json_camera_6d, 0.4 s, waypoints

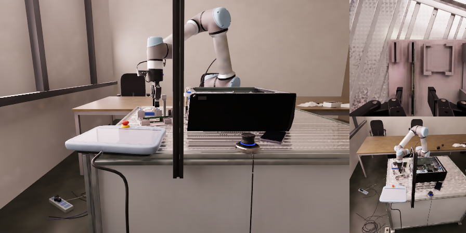R -95 -63 1075, 0 98 20, -29 -19 94, 40. Camera 255, 0 -98 -20
{"arm": {"position": [-0.095, -0.063, 1.075], "rotation": [-0.956, 0.060, -0.287, -0.294, -0.192, 0.936], "gripper": 0.040}}

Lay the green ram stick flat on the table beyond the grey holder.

{"arm": {"position": [-0.095, 0.002, 1.089], "rotation": [-0.956, 0.061, -0.288, -0.294, -0.191, 0.936], "gripper": 0.039}}
